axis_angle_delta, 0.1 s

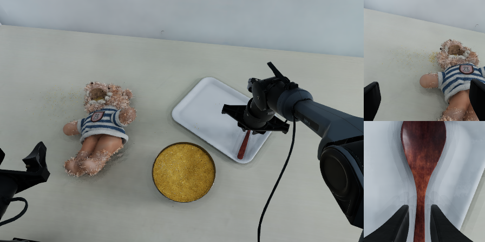R 397 -153 42, 18 -5 -98, -23 -97 0, 19. L 185 328 188, 93 17 -33, 22 -96 15, 87. Camera 4 -25 677, 52 8 -85, 15 -99 0

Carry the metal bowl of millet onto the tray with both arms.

right position: -0.4 0.2 4.0; rotation: 0.30 0.69 0.66 0.1; gripper: 1.8
left position: 1.2 -0.9 0.5; rotation: -0.68 0.73 -0.03 9.0; gripper: 8.0
